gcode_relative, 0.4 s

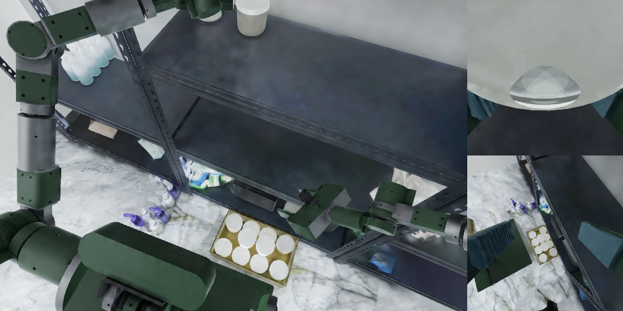R 343 -179 821, 28 55 -79, 89 -46 0, 86. L 736 229 1084, 64 23 -73, 33 -94 -1, 81. Camera 37 -109 1578, 46 17 -87, 34 -94 0

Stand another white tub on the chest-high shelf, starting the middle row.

T1 G91 G1 X2.1 Y-17.5 Z-56.5 A-2.0 B1.2 C2.3 S86.0
T2 G91 G1 X-3.9 Y-0.7 Z1.4 A0.0 B0.0 C0.0 S86.0
